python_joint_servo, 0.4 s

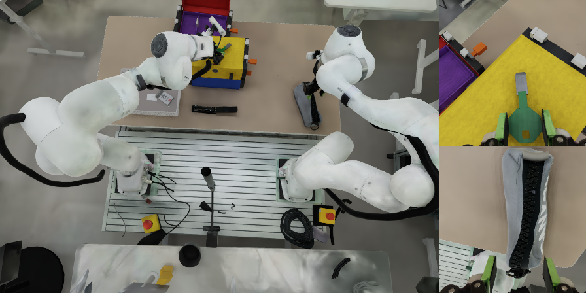R joints 44 -47 -38 -151 -26 98 13, 297 -418 146, -17 -4 -98, 26 -97 -1, 50. L joints -16 -17 -29 -141 -38 167 37, 436 3 229, 45 -50 -74, -74 -67 0, 35. Camera -173 -29 1164, 22 1 -98, 4 -100 0
right.servo_j([0.775, -0.819, -0.670, -2.642, -0.456, 1.712, 0.228])
right.gripper.move(0.050)
left.servo_j([-0.276, -0.300, -0.502, -2.466, -0.658, 2.912, 0.643])
left.gripper.move(0.035)

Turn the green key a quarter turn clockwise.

left.servo_j([-0.265, -0.318, -0.507, -2.461, -0.644, 2.886, 0.626])
left.gripper.move(0.000)
